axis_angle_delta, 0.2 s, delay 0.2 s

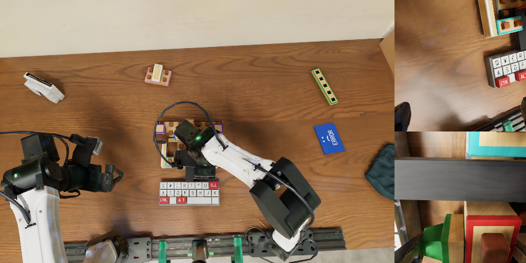R 250 -25 45, -2 1 -100, 100 -5 -2, 63. L 207 250 201, 27 -35 -90, -22 -93 30, 92. Camera 48 -5 911, 35 0 -94, -4 -100 -1

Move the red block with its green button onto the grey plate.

right position: -1.3 -0.9 -2.8; rotation: -0.93 0.36 0.06 4.3; gripper: 2.3
left position: 0.0 0.0 0.0; gripper: 9.2
